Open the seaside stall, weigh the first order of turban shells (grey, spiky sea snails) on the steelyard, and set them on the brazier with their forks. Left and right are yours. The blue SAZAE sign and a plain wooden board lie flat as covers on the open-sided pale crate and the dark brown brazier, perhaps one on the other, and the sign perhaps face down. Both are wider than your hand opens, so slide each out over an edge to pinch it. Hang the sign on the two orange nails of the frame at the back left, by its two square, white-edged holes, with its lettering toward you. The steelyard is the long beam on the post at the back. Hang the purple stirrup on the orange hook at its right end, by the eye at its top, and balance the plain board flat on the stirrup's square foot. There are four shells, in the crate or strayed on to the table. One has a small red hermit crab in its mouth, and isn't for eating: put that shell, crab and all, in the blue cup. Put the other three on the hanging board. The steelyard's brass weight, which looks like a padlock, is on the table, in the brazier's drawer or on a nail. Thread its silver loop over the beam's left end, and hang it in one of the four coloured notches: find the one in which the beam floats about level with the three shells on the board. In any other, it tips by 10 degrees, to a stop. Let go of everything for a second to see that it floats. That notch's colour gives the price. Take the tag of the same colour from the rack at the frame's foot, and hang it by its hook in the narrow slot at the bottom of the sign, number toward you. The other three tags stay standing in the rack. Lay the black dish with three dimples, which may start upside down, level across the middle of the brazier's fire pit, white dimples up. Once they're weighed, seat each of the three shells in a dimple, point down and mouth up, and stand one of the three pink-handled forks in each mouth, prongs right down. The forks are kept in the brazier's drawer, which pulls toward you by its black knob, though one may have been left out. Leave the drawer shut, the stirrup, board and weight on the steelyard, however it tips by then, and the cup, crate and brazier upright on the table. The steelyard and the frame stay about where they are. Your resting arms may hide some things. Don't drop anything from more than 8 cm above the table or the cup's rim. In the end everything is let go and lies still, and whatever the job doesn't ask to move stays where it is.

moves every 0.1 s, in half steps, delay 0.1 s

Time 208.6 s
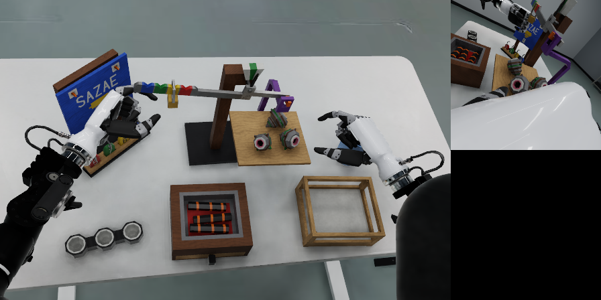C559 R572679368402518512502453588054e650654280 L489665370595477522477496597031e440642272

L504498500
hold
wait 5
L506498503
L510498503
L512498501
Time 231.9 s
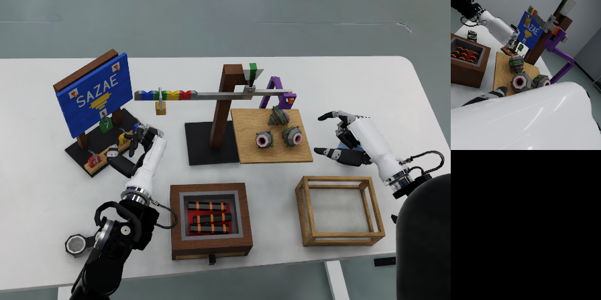C559 R572679368402518512502453588056e650654280 L467695368434522572574534558018e454666254

L484486464514532570500
L482488464511532572505
L480486465513532572500
L480484465513532572505
L482486466513530572500
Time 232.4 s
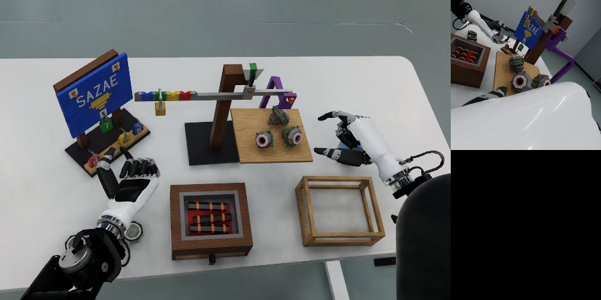C559 R572679368402518512502453588056e650654280 L466690360462475589555571544022e442655249

L482486466513530572500
L484486466513530572500
L484488468513530572505
L486488468513532572505
L488492468513532572505
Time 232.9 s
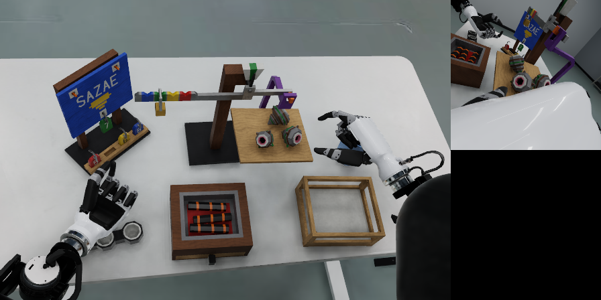C559 R572679368402518512502453588056e650654280 L466688350514456589512589543025e434643247

L488492468513530572500
L490494469515530572505
L490498469513530572505
L490506469513530572505
L488508468513532572500
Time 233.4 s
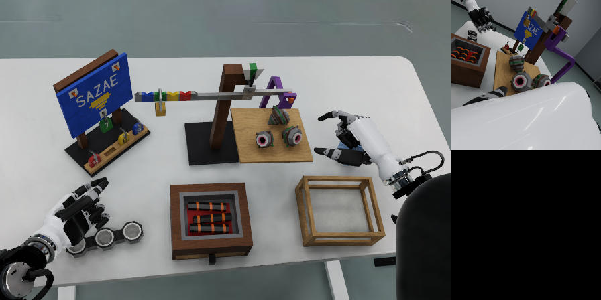C559 R572679368402518512502453588056e650654280 L465690342559470574473579554029e430631247

L486516468512532570506
L486522470514532570506
L486526470514534570506
L486526470512534570505
L486526470514534570505
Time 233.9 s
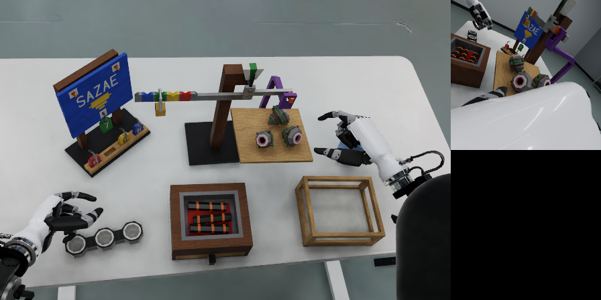C559 R572679368402518512502453588056e650654280 L462699331586519547450541576035e428623246

L488526470514534568500
L490528471512534568500
L490528471512534570500
L491526473512532564505
L493524475511530560505
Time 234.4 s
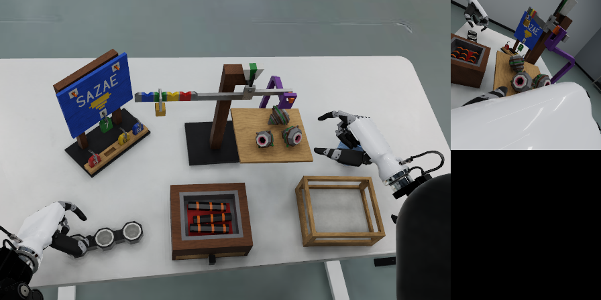C559 R572679368402518512502453588056e650654280 L458708323572563527461505592036e428619246

L496518481507520541500
L503508492505512523500
L504504497503506510500
L508502499e501508492
L506500501e501508492
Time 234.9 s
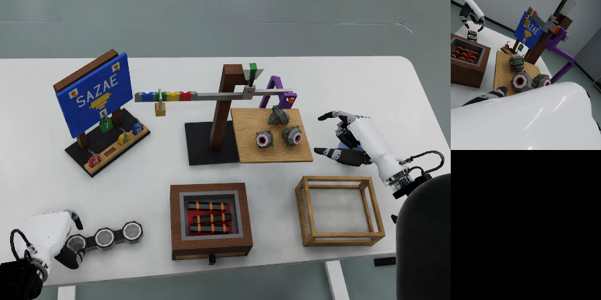C559 R572679368402518512502453588056e650654280 L456711320555581523474490596038e428619246

L507510489
L507506493
L506502497
L504500502
hold
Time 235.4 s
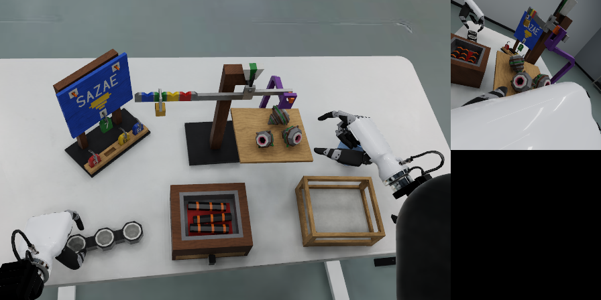C559 R572679368402518512502453588056e650654280 L457712319555580522474491596038e428620245

hold
hold
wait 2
L500504500
L502510500
L504512500
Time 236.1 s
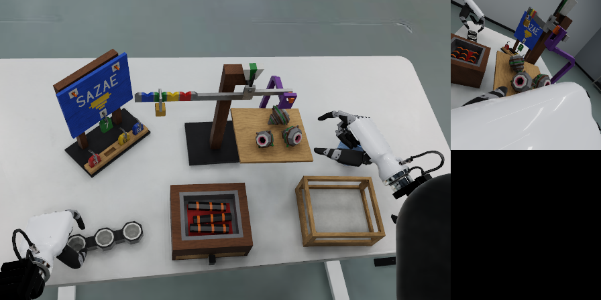C559 R572679368402518512502453588056e650654280 L457712320555580522474491596038e428621246

L504514500
L502508500
L502508500
L502510500
L504512500e503520490
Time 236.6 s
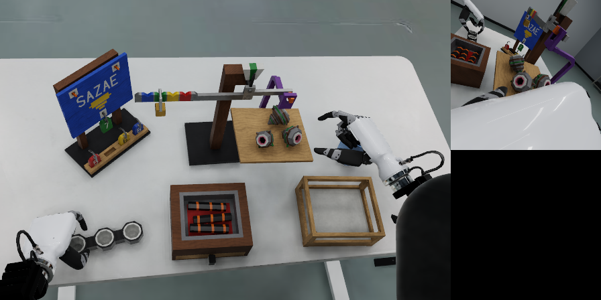C559 R572679368402518512502453588056e650654280 L458714320555580522474491596038e428623246

L504512500e503522488
L503522490
L505520495
L504512502
L504512500
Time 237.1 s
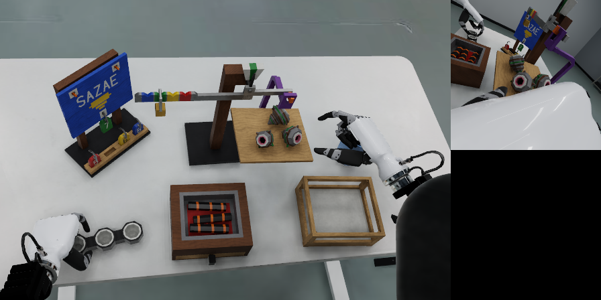C559 R572679368402518512502453588056e650654280 L459718320555580522474491596038e429627245

L502508500
hold
hold
hold
L500500500500500500460
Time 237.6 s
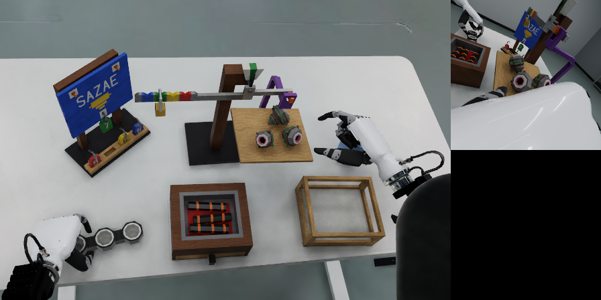C559 R572679368402518512502453588056e650654280 L459719320555580522474491596038e429628245

L500500500500500500460
L500500500500500500485
L500500500500500500484
L500500500500500500484
L500484500
L500470500
L498450502
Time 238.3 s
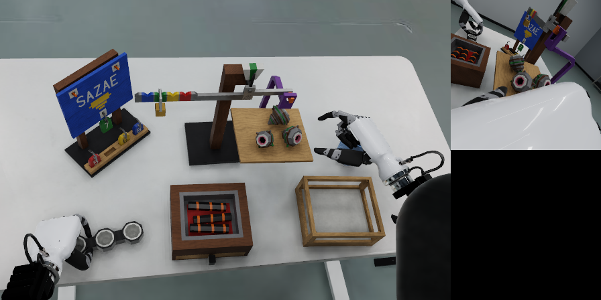C559 R572679368402518512502453588056e650654280 L459717320556580522474492596021e429626245

L496436503
L496446503
L496464501
L498484500
L498492502
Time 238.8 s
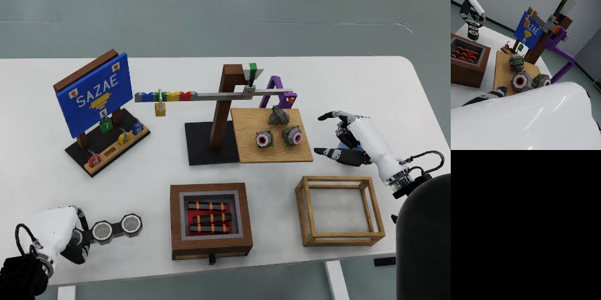C559 R572679368402518512502453588056e650654280 L459707320556580522474492596021e428618243

L500496502
L500496502
L500496502
L500496502
L500496502
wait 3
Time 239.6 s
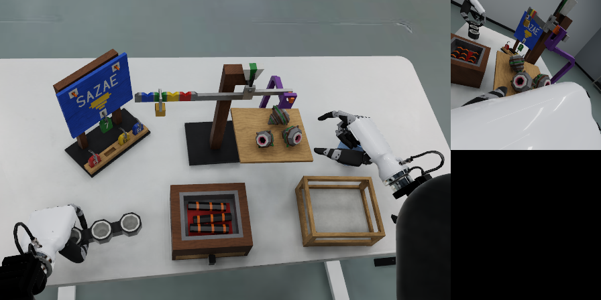C559 R572679368402518512502453588056e650654280 L459706320555580522474491596021e428617243

hold
L510492503504500502490
L518486504506502503490
L542462515513504506490
L558444523519504510490
L581436528521506509490
L591440529519508506490
